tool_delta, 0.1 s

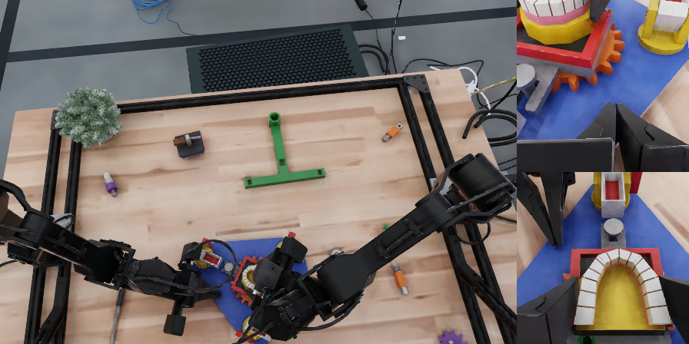R -18 825 134, -64 71 29, 41 0 91, 56. L -106 860 106, 82 56 -14, -16 -1 -99, 0. Camera 884, -1 91 41, 100 2 0

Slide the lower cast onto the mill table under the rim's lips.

R503500503500501500489 L495500500500495501500
